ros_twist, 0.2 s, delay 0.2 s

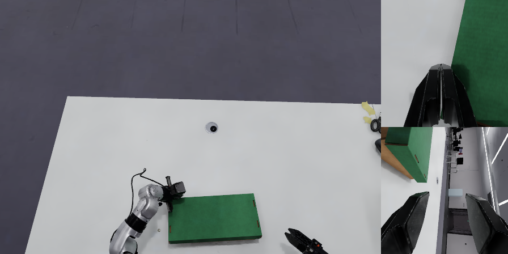R 153 -266 147, 66 74 -12, 17 1 99, 41. L 297 92 60, 17 -55 -82, -96 -30 0, 0. Camera 42 37 1137, 45 2 -89, 1 -100 -2

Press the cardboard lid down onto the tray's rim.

right_twist: {linear: {x: 0.000, y: 0.000, z: 0.000}, angular: {x: 0.00, y: 0.00, z: 0.00}}
right_gripper: {position: 0.040}
left_twist: {linear: {x: 0.008, y: -0.237, z: -0.004}, angular: {x: -0.02, y: 0.03, z: -0.01}}
left_gripper: {position: 0.000}
